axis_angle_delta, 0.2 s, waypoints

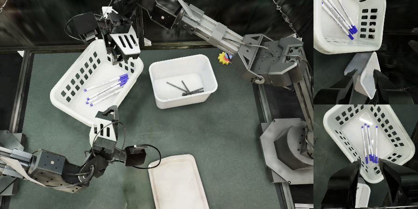R 238 73 227, -11 41 -91, 92 38 6, 29. L 97 72 165, 83 -29 -48, 45 -17 88, 24. Camera -154 -27 796, 40 -2 -92, -5 -100 1

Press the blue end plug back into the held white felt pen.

done
